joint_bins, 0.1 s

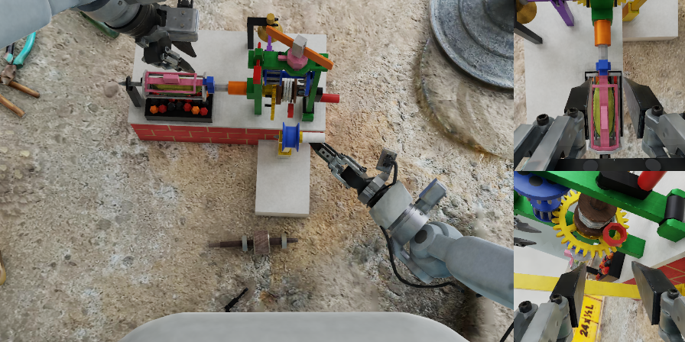R joints -40 47 -56 66 122 19 -55, 433 -94 187, 68 73 0, 30 -28 -91, 41. L joints -39 -53 100 -80 -53 13 47, 527 118 323, 0 -40 -92, -100 5 -2, 27. Camera 104 12 1201, 26 0 -97, -1 -100 0

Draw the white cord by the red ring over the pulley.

128 130 129 126 130 125 127 105 128 128 128 128 128 128 128 70
